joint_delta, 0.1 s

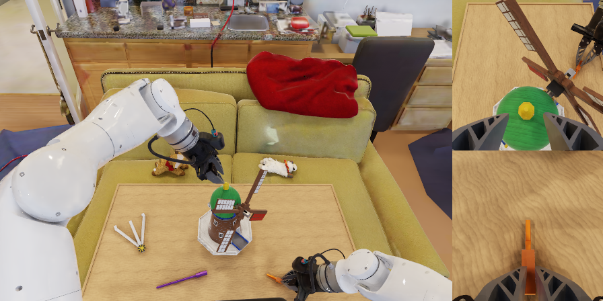R joints -31 -11 -12 -105 50 9 22, 365 -206 45, 32 55 -78, 86 -50 0, 10. L joints -29 -76 49 -54 -84 11 -69, 541 -4 349, -2 -53 -85, -100 3 0, 29. Camera -36 18 979, 73 -5 -68, -5 -100 2

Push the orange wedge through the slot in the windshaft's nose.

R548540530436457544537490 L500500500500500500500501
